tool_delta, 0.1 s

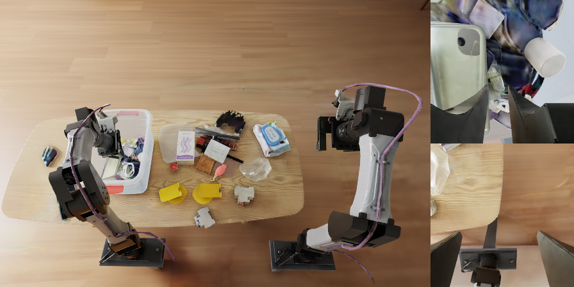R 379 659 400, 1 89 45, 100 0 -2, 87. L -386 847 475, 18 92 35, 97 -22 6, 23. Camera 961, 0 85 53, 100 0 0

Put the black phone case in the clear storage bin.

R500500500 L501500497500500500499
